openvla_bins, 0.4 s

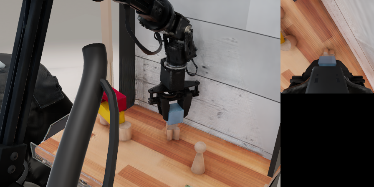R 63 33 673, -1 86 51, 94 -17 29, 30. Camera 435, 0 -86 -51

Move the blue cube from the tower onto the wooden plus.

128 135 132 127 128 128 78
